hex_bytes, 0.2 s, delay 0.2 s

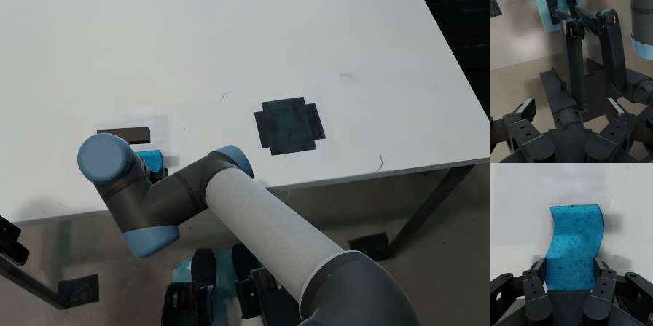R -219 825 450, -5 93 36, 100 2 8, 55. L -332 575 198, 30 94 -18, 95 -32 -6, 85. Camera 856, 0 86 52, 100 0 0

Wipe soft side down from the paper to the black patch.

9447EE74B92A6929C7D3CAA88778486247F8553003
